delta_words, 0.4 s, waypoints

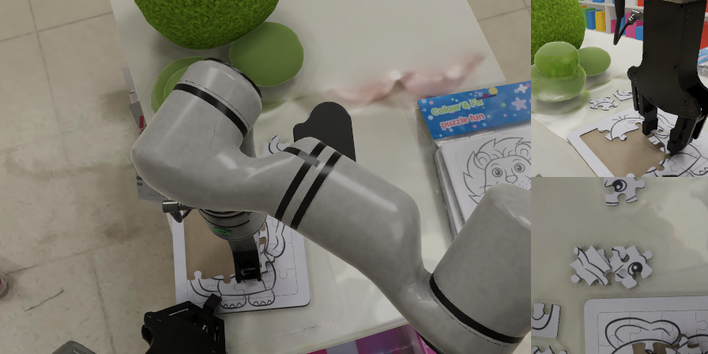R -15 820 268, 7 100 6, 9 5 -99, 33. L -53 826 213, 44 45 78, 87 0 -49, 0. Camera 839, 0 92 39, 100 0 0

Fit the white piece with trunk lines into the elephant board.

R right 1 close 7 L right 0 tipaway 0
